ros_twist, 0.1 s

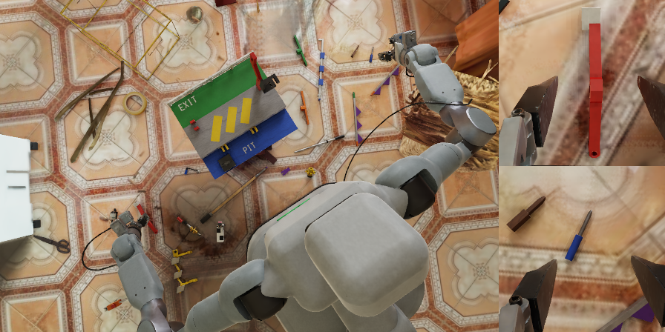R 365 -720 124, 38 -20 -90, -33 -94 7, 59. L 365 569 91, 31 0 -95, 1 -100 1, 61. Camera 223 91 1533, 4 -3 -100, -56 -83 0

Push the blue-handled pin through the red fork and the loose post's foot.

right_twist: {linear: {x: 0.008, y: 0.025, z: -0.082}, angular: {x: 0.01, y: -0.15, z: -0.64}}
right_gripper: {position: 0.059}
left_twist: {linear: {x: 0.000, y: 0.000, z: 0.000}, angular: {x: 0.00, y: 0.00, z: 0.00}}
left_gripper: {position: 0.060}
